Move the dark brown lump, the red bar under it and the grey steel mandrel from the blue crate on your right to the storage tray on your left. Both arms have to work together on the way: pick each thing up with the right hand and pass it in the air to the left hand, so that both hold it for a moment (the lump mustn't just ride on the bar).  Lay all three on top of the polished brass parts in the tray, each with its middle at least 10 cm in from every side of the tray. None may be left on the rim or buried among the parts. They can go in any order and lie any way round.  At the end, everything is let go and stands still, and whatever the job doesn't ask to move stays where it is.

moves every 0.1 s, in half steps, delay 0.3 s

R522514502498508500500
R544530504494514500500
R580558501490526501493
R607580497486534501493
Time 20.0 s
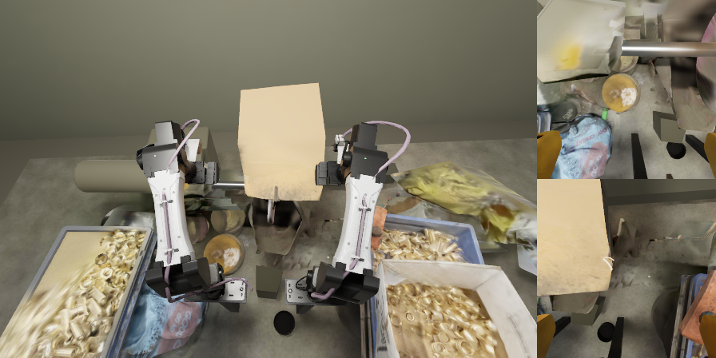C557 R553659354502588548600499498094 L446659356503590544600497499094

R620594482482538502492
R623600468482538504495
R620600452482538504492
R615602439482538504494
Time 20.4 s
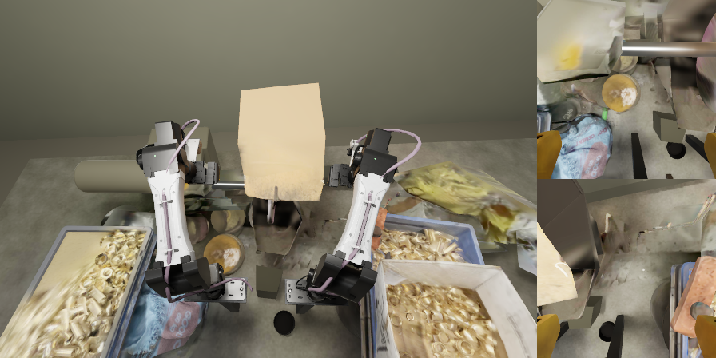C557 R566667354508590543598500482086 L446659356503590544600497499094

R600596430484536505493
R591590425485534507500
R566570435488526505500
R547556448490518503500
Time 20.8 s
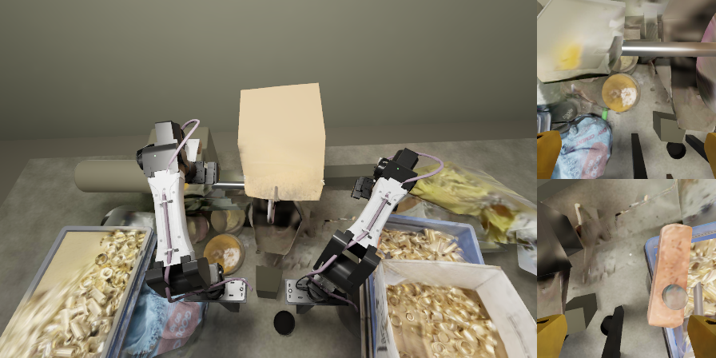C557 R586684346513594532591501458077 L446659356503590544600497499094

R523534470494508501500
R513518483
R507510493
R506510495
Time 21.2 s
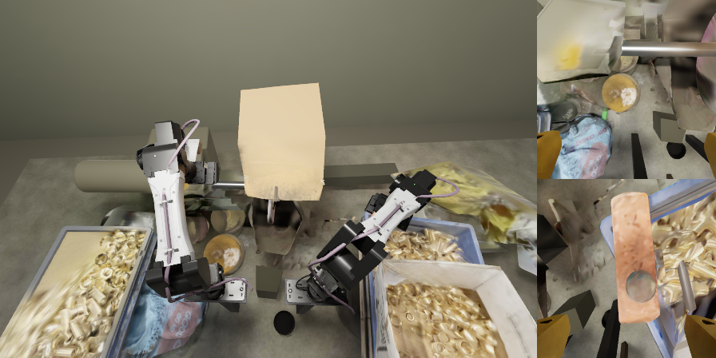C557 R597694336514596524583501444074 L446659356503590544600497499094

R506510495
R506510495
R504508496
R502504498
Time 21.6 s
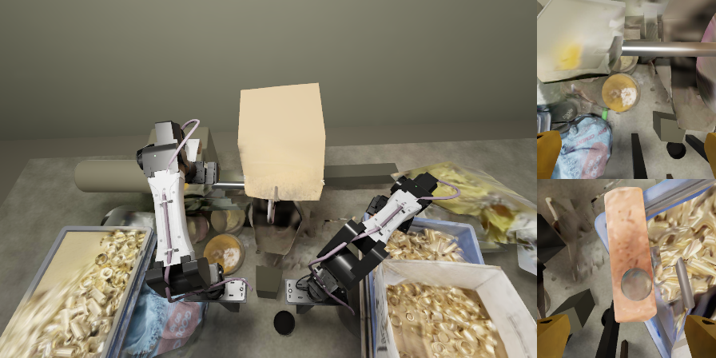C557 R597695336514596523583501444074 L446659356503590544600497499094

hold
hold
hold
R502520498492500505500
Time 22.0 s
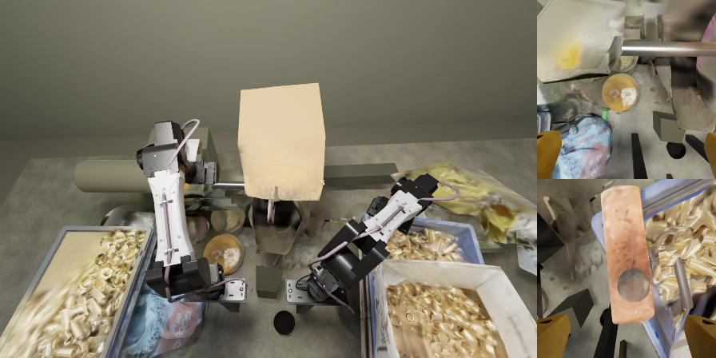C557 R598696335514596522583501444074 L446659356503590544600497499094

R502538496483502511500
R505570492472502518500
R503584492468504523500
R500584494472504518500
R502576498481504510500
R500556500492504503500
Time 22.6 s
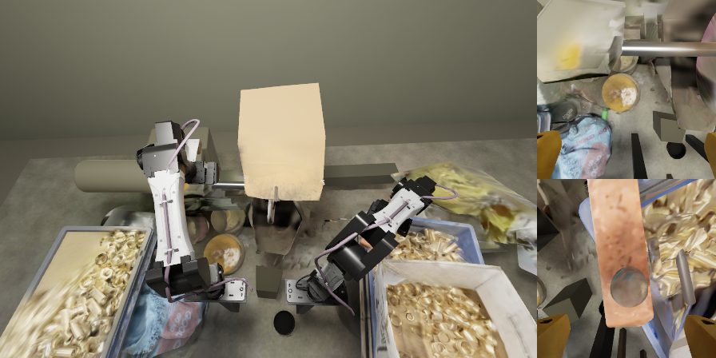C557 R599705334507599512583501444074 L446659356503590544600497499094

R496550502
R492530501
R494512503
R494502503
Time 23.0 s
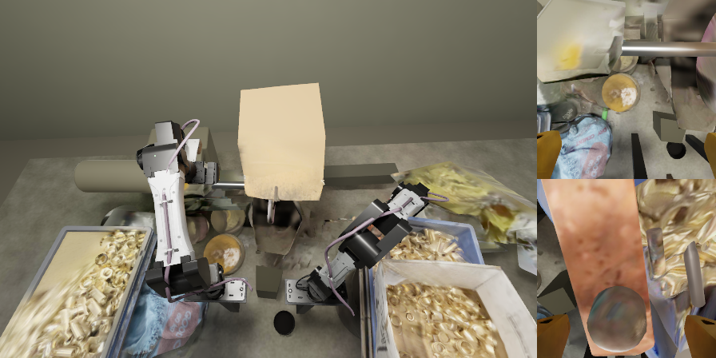C557 R600718333501600502582501443074 L446659356503590544600497499094

R496500506
R496500506
R496500506
R496500506
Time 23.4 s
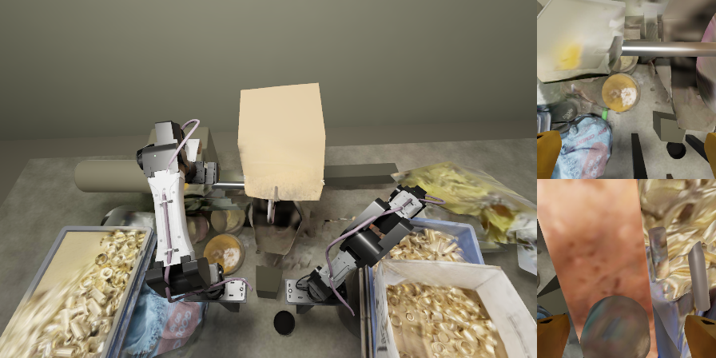C557 R599720332500600502582501443074 L446659356503590544600497499094

R498500504
hold
hold
hold
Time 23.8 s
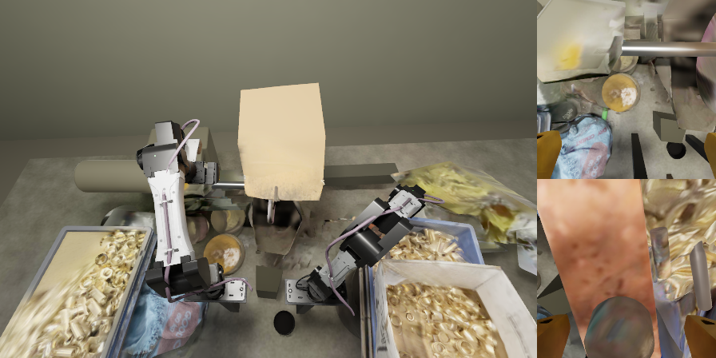C557 R599720333500600502581501442074 L446659356503590544600497499094

R500500500500498500460 L508500499501496492500
R500500500500498500460 L516500497503494486500
R500500500500498500469 L531500495506488472500
R500498500500498500486 L545496494509486461500
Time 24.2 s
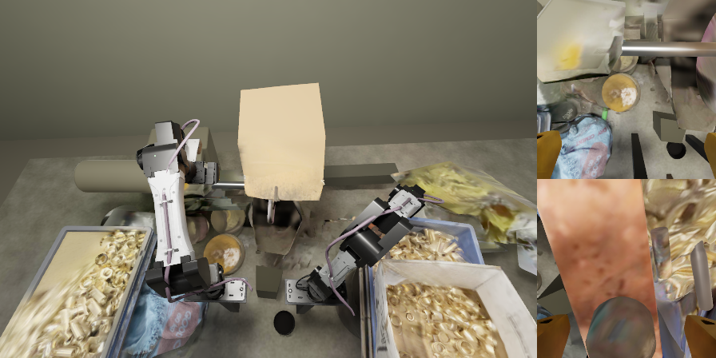C557 R599720333500600501581501442064 L446659356503590544600497499094

R500498500500498500487 L559484491512482449495
R500500500500498500487 L569478490513478441495
R500474500500500500487 L573476488511478435494
R500450500 L575476486510476433500
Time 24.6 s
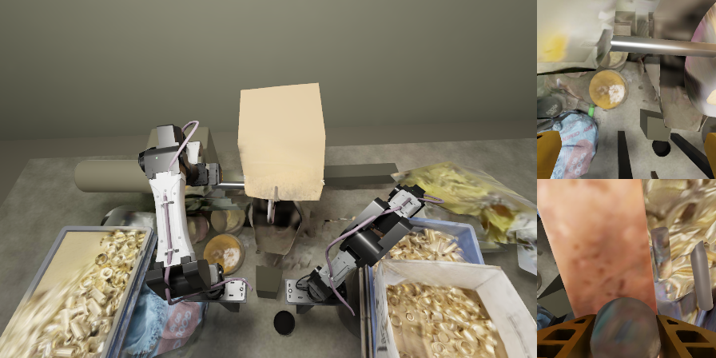C557 R599720333500600501581501442036 L449662355510590543599487504093

R497404512506496497490 L576472482506478430495
R496368528517494491490 L574470478502480428500
R470352550537488489490 L574468476498482426500
R444348568553482490490 L572466474496484425500
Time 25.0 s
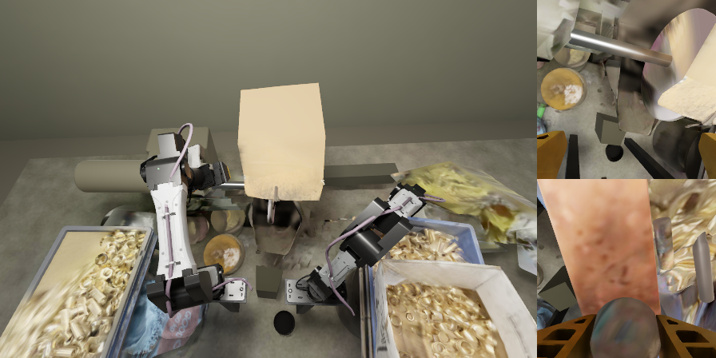C557 R597718332497600499581502442036 L459661353529583548591460515087

R405364576564474499490 L569462472492486425494
R383378579570468508490 L567460469490488427494
R366388571569462514490 L565458467488492427494
R351398558564460521490 L561456463486494427500
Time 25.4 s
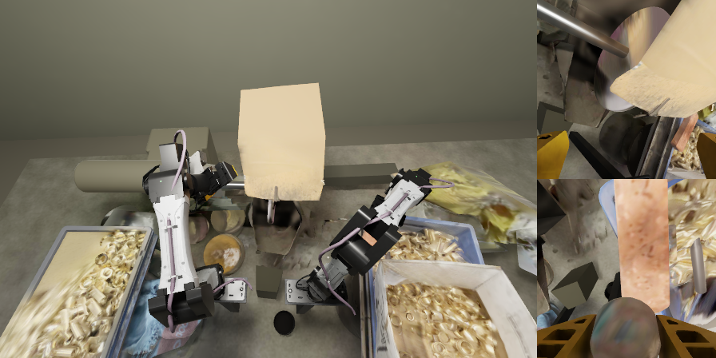C557 R592699338501599512585505448036 L469659350549571550571434524083

R344406547562456525490 L560456457482496426500
R342406541562456527490 L556454455480500426500
R339406533560454529490 L552454452478504430495
R334408522557452533490 L548454452478506432495
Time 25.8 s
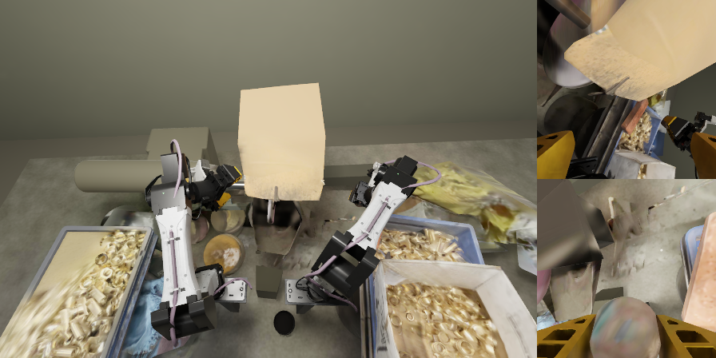C557 R573683348492591541592522469036 L477656345567556549545417533076

R331412510553450537490 L542456455479508438495
R328414498549448540490 L536458457479508444500
R329418482545442542490 L527462464484508454500
R328422468543440544490 L521466470485508463500
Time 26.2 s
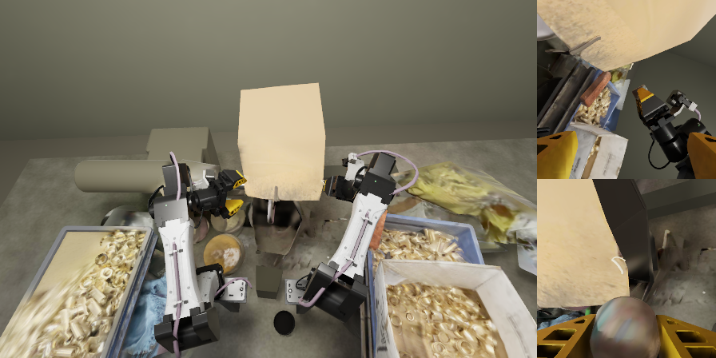C557 R549671354471574561594535502036 L484653339581538544518412543072

R336430450538436545490 L514472477490506475500
R341434433532432547490 L507478487496506482500
R362446422527432542490 L505482490501504488500
R381454416521434540490 L503484492503504490500
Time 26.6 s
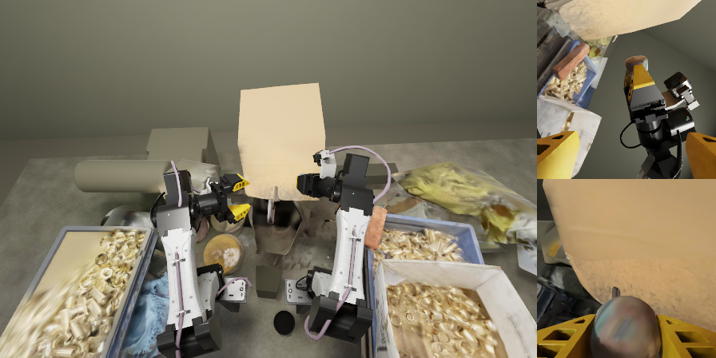C557 R523661354442551564581542540036 L488650335588526540502414551070

R414466423513446531490 L503486492501502492500
R438472431508456525490 L503486492503502492500
R464478451505472516490 L502488494502502494500
R481482464501482512490 L502492496
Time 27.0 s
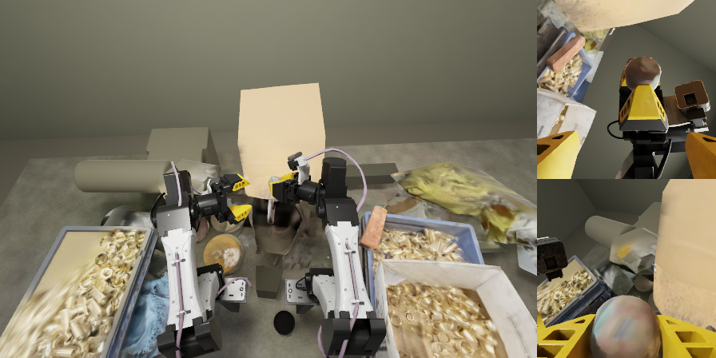C557 R502654346416528547554544571036 L488649334589524539500415553070

R492484473501488508490 L500496498
R494484477501492508490
R496484480503492506490
R496486482503494506490
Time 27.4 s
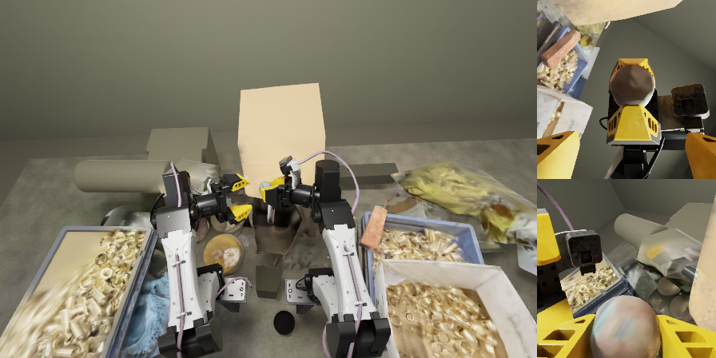C557 R496653342409522536543546578036 L488647333590521538498415552070

R497488484504494504490
R499492490
R500498496
hold
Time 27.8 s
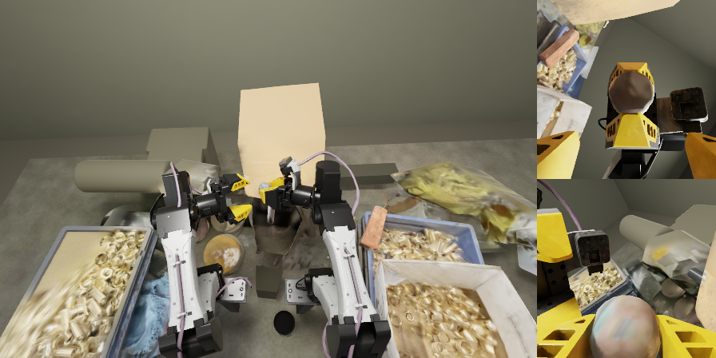C557 R496651340408520534540546579036 L488647333590520538497415552070

hold
hold
hold
L515502507
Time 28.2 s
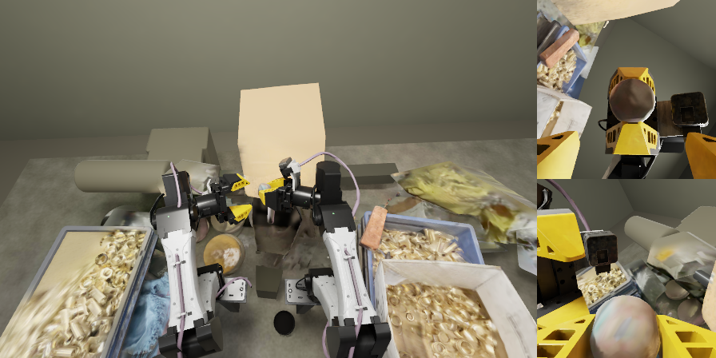C557 R496651339407518533538546580036 L488647333590520538497415552070

L533506515
L549512516490498499500
L550522522474492496500
L542524528472488496500
L533526533474484498500
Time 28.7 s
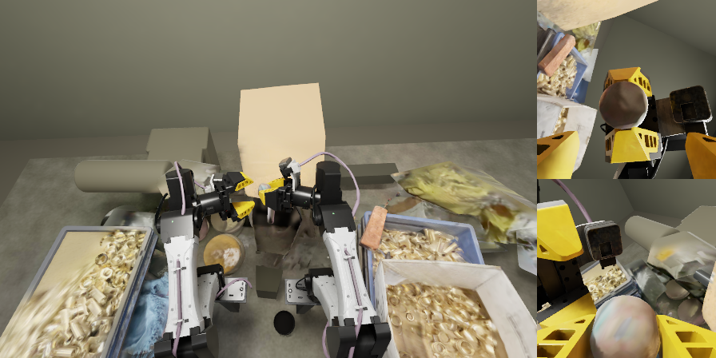C557 R496651339407519533538546580036 L492646334591518537501409541070

L520518528480484498500
L510512523486486501500
L502508520490488501460
L501506516494492500460
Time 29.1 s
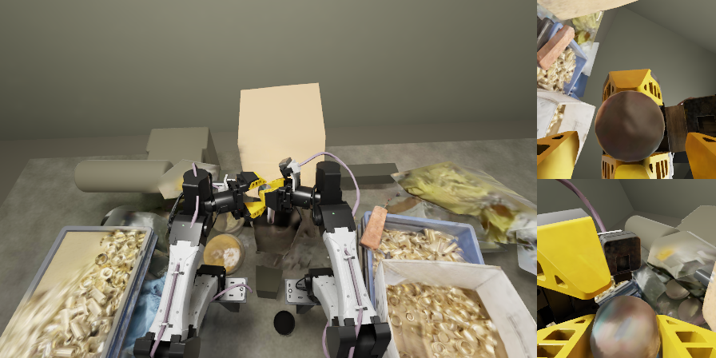C557 R496651339407519533538546580036 L500648335592519535500412547070

L501504514496494500473
L501504512496494500486
L501504512496494500486
L501502510496496500486
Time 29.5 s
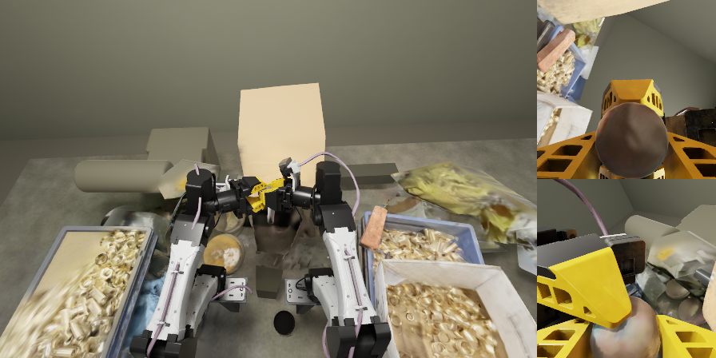C557 R496651339407519533538546580036 L500649337591520537499413550037

L501502508
L499502508
L500502506
L500502506
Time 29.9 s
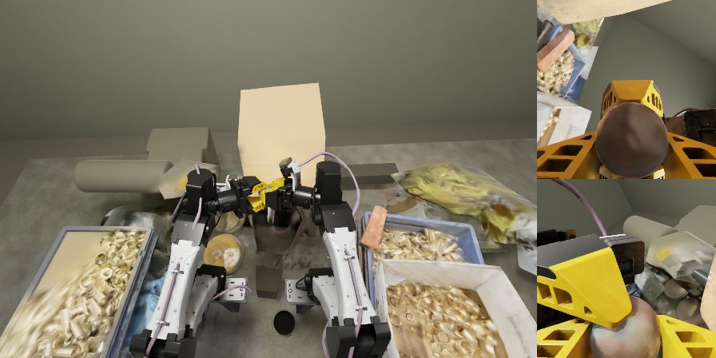C557 R496651339408519533539546580036 L501649337591520537498413550037

L498502506
R498498498 L498502504
R498496498 L498500504
R498496498
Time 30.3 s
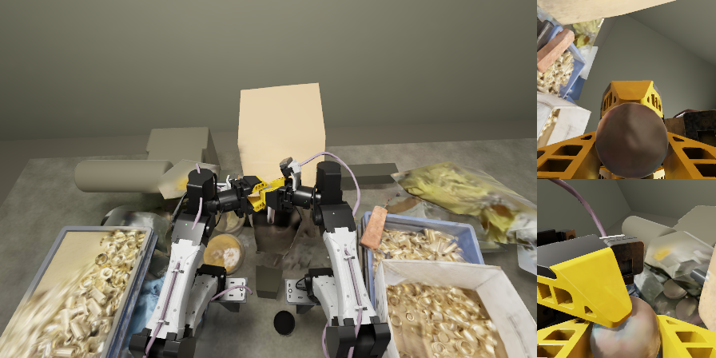C557 R496651339408519534539546580036 L501649337591520537498414550037

R498496498
R498496498
R498496496
R498496496
R498496496
R498496496
R498496496
R498496498
R498496496
R498496496
R498496498
R498496498
R498496498
R498496498
R498496498
R498496498
R498496498
R498498498500498500533
R498498498500498500533
R500500502500502500520
R505506508496506498500 L503492486504506498490
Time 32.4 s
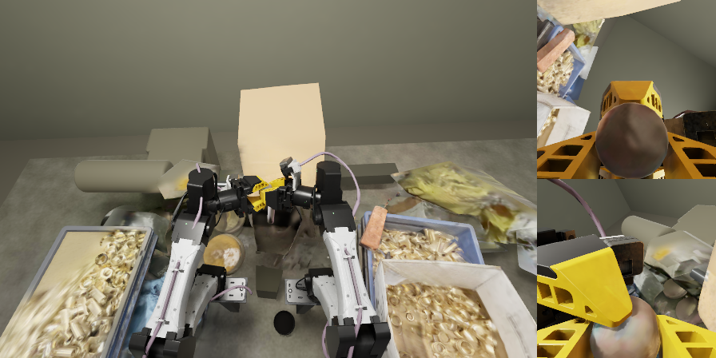C557 R496651339408519534539546580041 L501649338590520538498414552037

R505506508496506498500 L503492486504506498490
R505506508496506498500 L503492488502506498490
R530502502496508498500 L479490486504502500490
R557496495496508498500 L455486484506498502490
R589504511499524488500 L431480510523484516490
